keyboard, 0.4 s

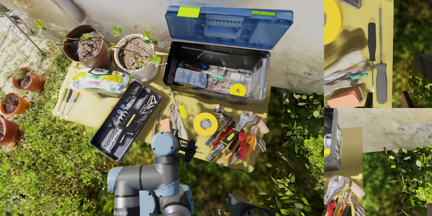R 466 694 9, 11 87 47, 97 0 -24, 88. L -56 936 17, 4 100 -1, -26 0 -96, 37. Camera 1118, -11 97 20, 99 11 0

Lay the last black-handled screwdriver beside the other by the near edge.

esc
